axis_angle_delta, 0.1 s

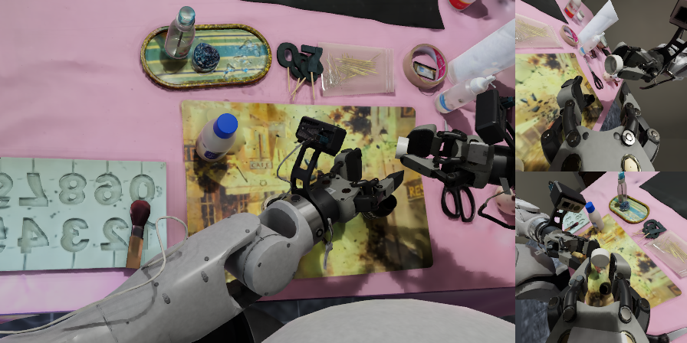R 331 -226 197, 30 84 -46, 83 -46 -31, 32. L 308 -190 167, 47 -87 -13, -47 -38 80, 62. Camera 157 210 849, 21 -29 -93, -8 -96 28

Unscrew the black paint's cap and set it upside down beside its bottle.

right position: 1.6 0.2 0.4; rotation: 0.63 -0.60 0.50 13.8; gripper: 2.1
left position: 1.1 1.2 1.5; rotation: -0.65 0.74 0.15 12.8; gripper: 6.2
